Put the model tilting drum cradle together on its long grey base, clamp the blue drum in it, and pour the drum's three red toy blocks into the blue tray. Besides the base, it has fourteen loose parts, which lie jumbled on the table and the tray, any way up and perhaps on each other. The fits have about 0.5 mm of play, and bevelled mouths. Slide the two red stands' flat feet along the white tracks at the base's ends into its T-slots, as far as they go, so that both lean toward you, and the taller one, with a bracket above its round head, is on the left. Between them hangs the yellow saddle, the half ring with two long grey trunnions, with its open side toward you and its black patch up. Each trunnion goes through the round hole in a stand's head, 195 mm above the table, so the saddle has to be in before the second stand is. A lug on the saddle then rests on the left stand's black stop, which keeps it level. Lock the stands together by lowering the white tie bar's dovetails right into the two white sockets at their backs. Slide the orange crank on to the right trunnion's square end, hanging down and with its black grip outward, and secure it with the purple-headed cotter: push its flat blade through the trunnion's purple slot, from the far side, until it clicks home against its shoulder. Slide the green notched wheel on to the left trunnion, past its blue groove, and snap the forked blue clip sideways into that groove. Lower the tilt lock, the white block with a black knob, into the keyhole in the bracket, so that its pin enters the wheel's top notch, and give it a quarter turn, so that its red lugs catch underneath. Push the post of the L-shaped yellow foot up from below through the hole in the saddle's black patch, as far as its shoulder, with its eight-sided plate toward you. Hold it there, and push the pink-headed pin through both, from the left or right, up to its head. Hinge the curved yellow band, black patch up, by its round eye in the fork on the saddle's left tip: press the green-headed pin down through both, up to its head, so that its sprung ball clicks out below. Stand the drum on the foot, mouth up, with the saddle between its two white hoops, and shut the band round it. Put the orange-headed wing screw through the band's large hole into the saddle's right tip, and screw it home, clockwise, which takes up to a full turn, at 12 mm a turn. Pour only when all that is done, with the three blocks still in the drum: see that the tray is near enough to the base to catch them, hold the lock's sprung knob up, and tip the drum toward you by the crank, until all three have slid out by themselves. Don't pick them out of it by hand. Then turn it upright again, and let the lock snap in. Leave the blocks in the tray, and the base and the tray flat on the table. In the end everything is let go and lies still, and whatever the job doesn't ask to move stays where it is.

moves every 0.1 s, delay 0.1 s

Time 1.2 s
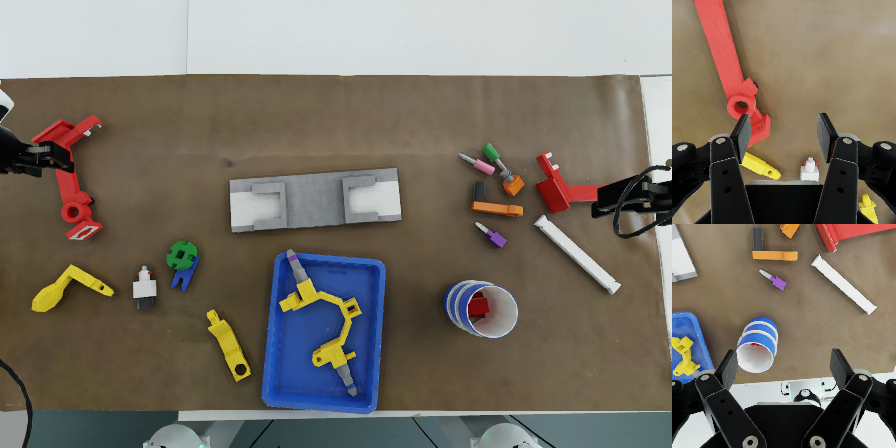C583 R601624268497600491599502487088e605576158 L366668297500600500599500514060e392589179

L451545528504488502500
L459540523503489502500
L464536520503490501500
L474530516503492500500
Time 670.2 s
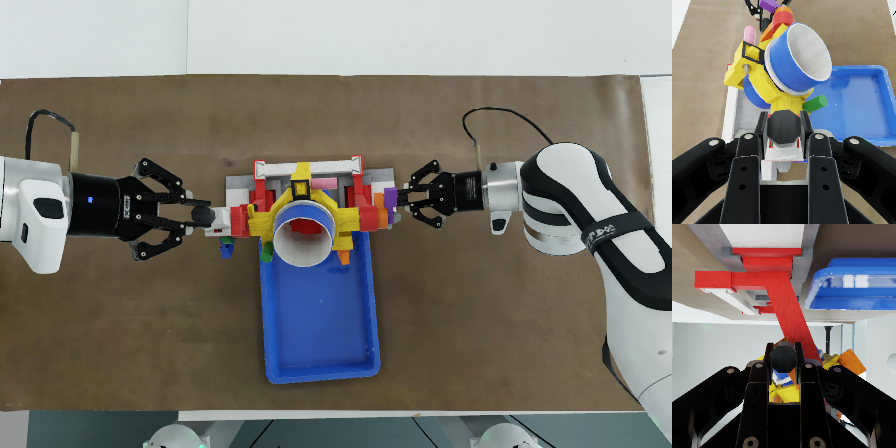C583 R530678286410543499503503400023e599589184 L453631269570571503505499400029e397576148

R494475520496497501490
R494476515496497500490
R495478510496496500490
R496480507495496499490
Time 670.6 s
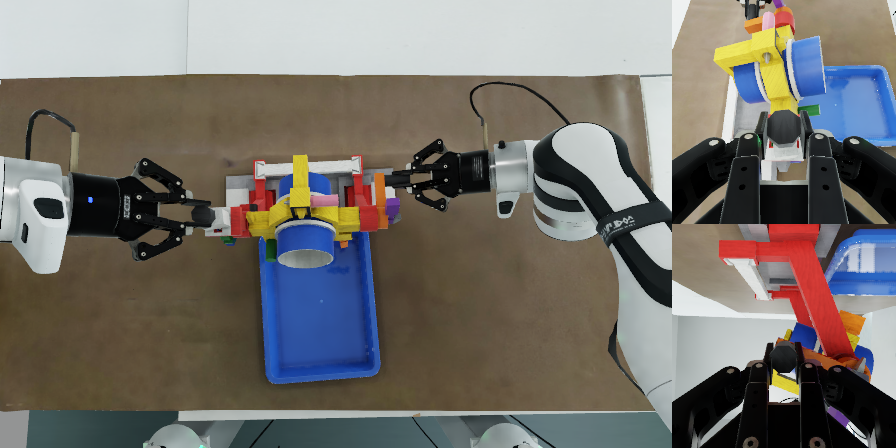C583 R529668293409542500502504400023e599590185 L454631269570571503505499400029e397576148

R497480504495497499490
R498480502496498498490
R499480498496498498490
R500479496497499497490
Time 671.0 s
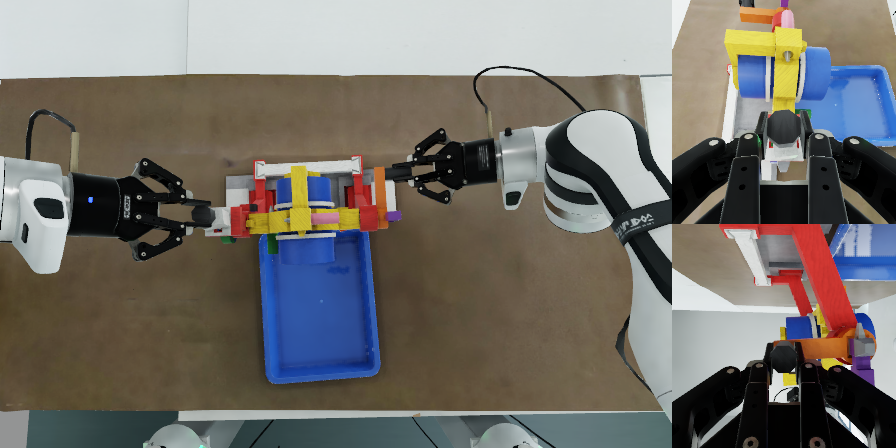C583 R528660294409541497504503400023e600589184 L454631269570571503505499400029e397576148

R501480493497499497490
R501482492497500497490
R501488492496500497490
R502493492496501498490
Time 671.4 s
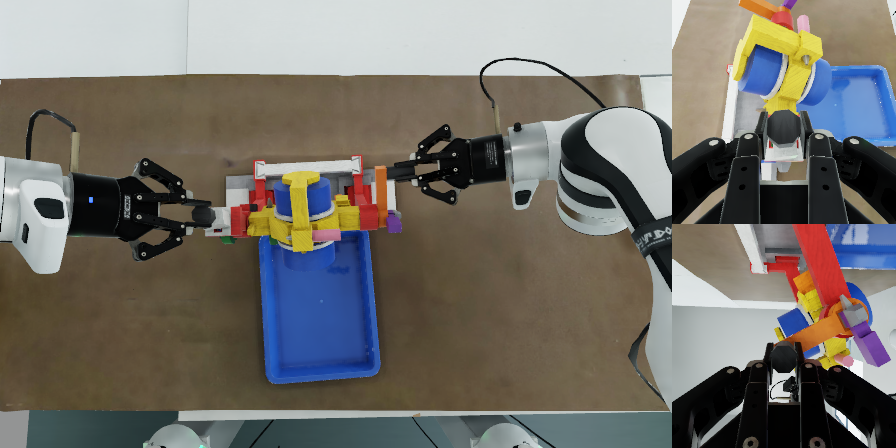C583 R528652291409541496506503400023e600587181 L454631269570571503505499400029e397576148

R502498495496501498490
R502501496497501498490
R502503498497501498490
R502504499497501498490
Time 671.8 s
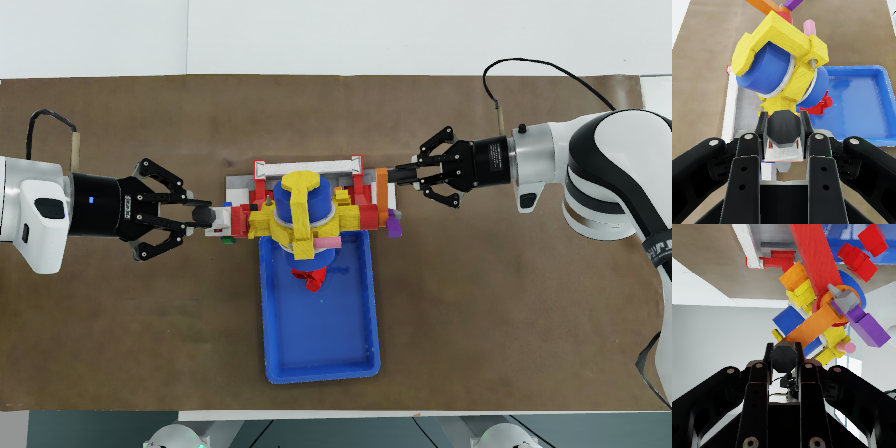C583 R528649289409541495506503400023e600585179 L454631269570571503505499400029e397576148

R502505500497501498490
R502505501497501498490
R502505501497501498490
R501504501498501498490
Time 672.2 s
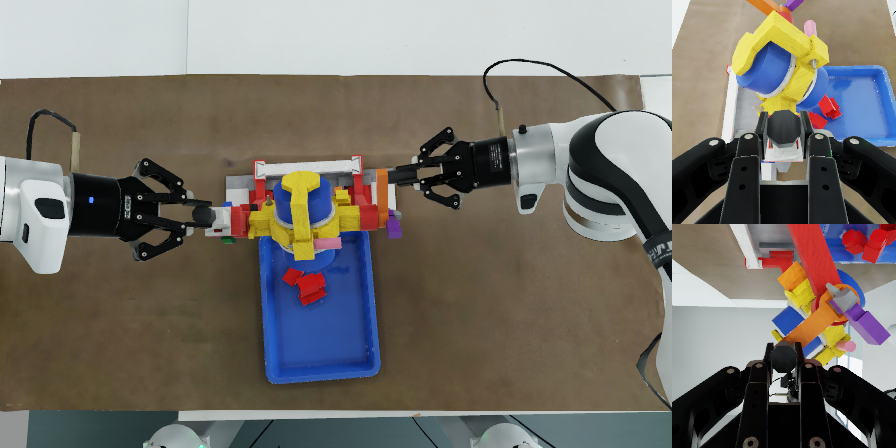C583 R528650289409541495506501400023e600585179 L454631269570571503505499400029e397576148

R501504501
R501504501
R501503502
R501503502
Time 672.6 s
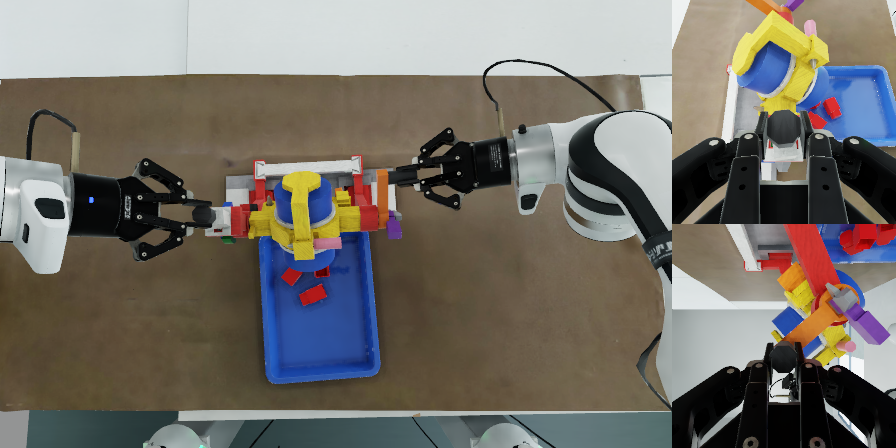C583 R528650289409542495505499400023e600585179 L454631269570571503505499400029e397576148

R501503502
R500503502
R500502501
R500502501
